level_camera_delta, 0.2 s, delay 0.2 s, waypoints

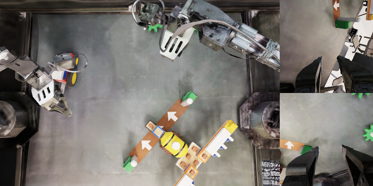R 106 672 228, 2 100 -2, 47 1 88, 41. L -217 673 35, 47 72 -51, 46 -69 -55, 29. Camera 861, 0 99 12, 100 1 0

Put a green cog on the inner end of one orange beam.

R510494525501501503501 L498506497498500503501
